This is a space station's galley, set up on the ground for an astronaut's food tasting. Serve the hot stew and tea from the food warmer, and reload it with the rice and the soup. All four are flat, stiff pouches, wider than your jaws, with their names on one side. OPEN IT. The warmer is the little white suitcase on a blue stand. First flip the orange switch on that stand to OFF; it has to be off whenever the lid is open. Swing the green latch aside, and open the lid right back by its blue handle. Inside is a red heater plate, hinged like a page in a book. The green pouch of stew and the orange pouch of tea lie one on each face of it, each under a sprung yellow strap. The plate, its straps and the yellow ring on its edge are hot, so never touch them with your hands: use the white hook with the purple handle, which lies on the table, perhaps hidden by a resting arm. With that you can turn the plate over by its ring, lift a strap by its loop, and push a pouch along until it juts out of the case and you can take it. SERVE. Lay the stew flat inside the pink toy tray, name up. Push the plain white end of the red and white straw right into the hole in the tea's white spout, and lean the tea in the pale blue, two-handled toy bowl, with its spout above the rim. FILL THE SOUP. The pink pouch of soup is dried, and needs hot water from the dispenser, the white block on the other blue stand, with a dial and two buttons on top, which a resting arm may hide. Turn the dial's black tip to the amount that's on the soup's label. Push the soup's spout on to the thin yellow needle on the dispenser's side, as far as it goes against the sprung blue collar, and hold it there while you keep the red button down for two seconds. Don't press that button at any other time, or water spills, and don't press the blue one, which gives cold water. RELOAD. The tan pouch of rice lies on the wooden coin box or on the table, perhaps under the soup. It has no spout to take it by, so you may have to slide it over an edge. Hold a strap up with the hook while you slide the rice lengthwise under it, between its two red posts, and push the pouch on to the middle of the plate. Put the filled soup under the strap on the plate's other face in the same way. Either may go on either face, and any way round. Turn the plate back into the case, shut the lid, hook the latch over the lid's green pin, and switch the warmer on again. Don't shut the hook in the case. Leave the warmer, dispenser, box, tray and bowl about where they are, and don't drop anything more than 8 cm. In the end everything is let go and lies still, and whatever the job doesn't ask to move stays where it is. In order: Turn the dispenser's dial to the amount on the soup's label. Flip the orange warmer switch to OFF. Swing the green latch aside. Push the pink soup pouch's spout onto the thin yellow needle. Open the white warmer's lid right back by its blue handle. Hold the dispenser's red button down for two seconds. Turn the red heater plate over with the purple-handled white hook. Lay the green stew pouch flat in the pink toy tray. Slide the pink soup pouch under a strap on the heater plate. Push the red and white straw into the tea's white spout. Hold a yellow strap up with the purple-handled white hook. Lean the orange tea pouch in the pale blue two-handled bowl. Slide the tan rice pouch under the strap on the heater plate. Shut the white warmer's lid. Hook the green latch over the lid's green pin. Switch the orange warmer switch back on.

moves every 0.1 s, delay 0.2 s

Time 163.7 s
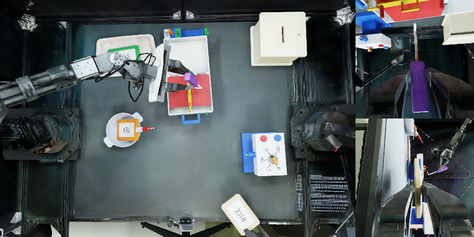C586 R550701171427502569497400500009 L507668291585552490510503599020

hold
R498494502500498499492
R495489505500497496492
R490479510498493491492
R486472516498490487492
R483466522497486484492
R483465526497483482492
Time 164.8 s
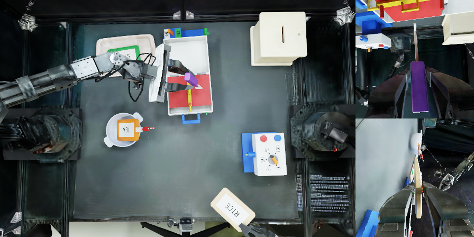C586 R542682183416527547469405500009 L507668291585552490510503599020

R491477531492479489492
R491478532491479491492
R493479535492479494492
R493480537493478497492
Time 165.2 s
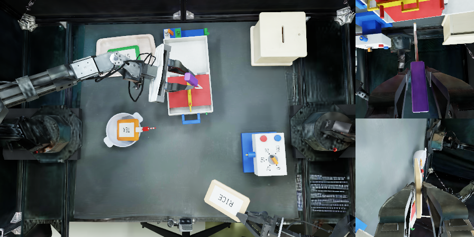C586 R537671195413544521455411499009 L507668291585552490510503599020

R494481539495479501492
R495483540497480503492
R496488540500482505492
R497490540502485506492
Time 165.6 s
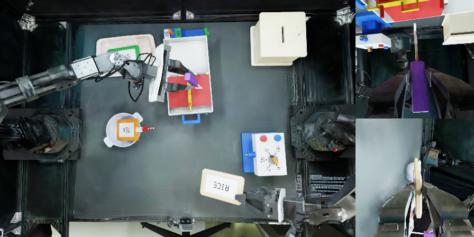C586 R535660210411545494455411495009 L507668291585552490510503599020

R499495537505488506492
R500498535506490506492
R501501533507492506492
R502504533508494505492
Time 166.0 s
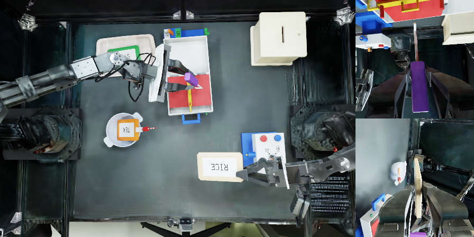C586 R534653226409536480467407485010 L507668291585552490510503599020

R503507532509495504492
R503508532509496503492
R503510533508497502492
R504511533507498501492
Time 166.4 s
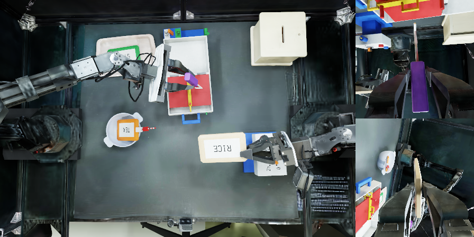C586 R537651239407528478479407470010 L507668291585552490510503599020

R505512533506499501492
R506513533505499500492
R507514534502499500492
R507517536499500499492
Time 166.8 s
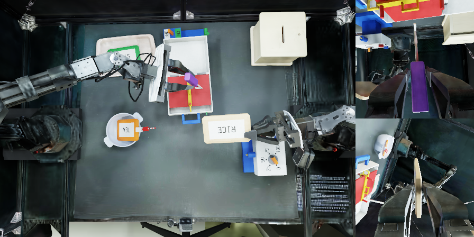C586 R540652251405525480486411457010 L507668291585552490510503599020

R509519537495500499492
R511520538492499500492
R513521539487499502492
R514521538482499503492
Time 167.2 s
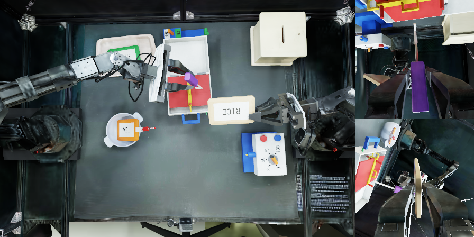C586 R544656263405525481487413452010 L507668291585552490510503599021

R515522536476500505492
R516522535473500508492
R514523531473501509492
R511524527474502509492
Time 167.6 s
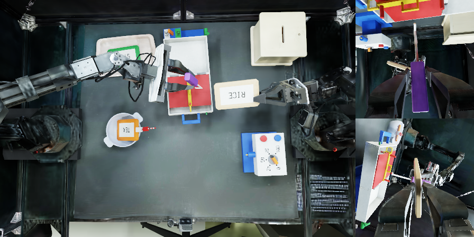C586 R550663275405519476490406467010 L507668291585552490510503599021

R503527519479502507492
R496528513484503505492
R490528508489502503492
R487527503492501502492
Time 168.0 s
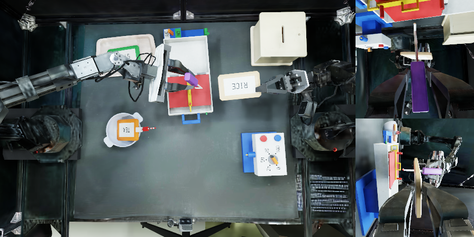C586 R553672282403506475496401490010 L507668291585552490510503599021

R488521501494501502492
R491516502495501501492
R495510503495501501492
R497507502495501501492
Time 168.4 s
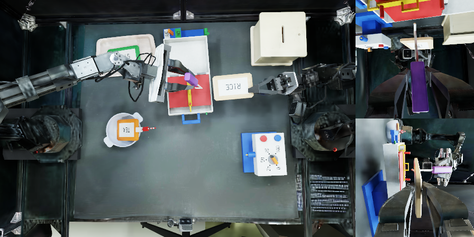C586 R550679283403504475498400494010 L507668291585552490510503599021

R498504502495501501492
R498503501496501501492
R498503501496501501492
R498503501495501501492
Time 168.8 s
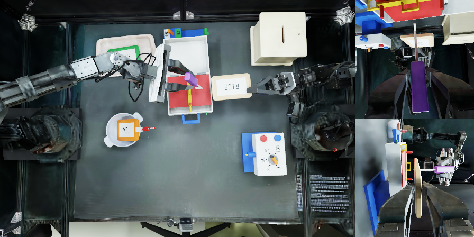C586 R549680283403504475498400494010 L507668291585552490510503599021

R499502501496500501492
hold
hold
hold
